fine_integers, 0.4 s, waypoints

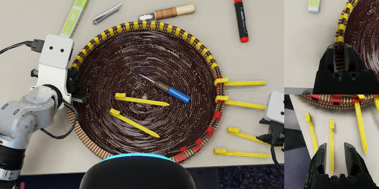R 238 -223 56, 20 63 -75, 96 -29 1, 27. L 361 151 47, 72 -17 -68, -23 -97 0, 14. Camera -2 0 864, 36 1 -93, 1 -100 -1
23777,-22328,5636,-20940,-15563,-7892,2716,36111,15116,4667,27743,-3284,12179,1430

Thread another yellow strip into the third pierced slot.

23311,-22992,5301,-21062,-15512,-7706,2832,36113,15131,4667,27748,-3279,12183,0
